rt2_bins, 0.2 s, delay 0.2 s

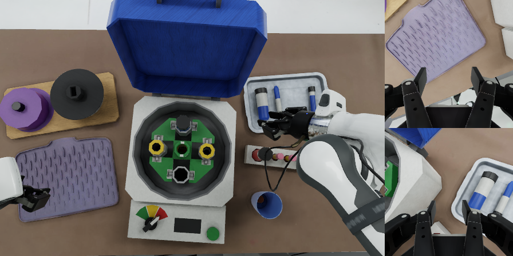R 584 -226 138, 29 46 -84, 56 -79 -24, 46. L 400 359 272, -1 0 -100, -44 -90 0, 65. Camera 444 9 851, 16 -2 -99, 0 -100 2

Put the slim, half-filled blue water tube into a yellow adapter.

0 128 128 128 128 128 128 122 128 128 128 128 128 128 66
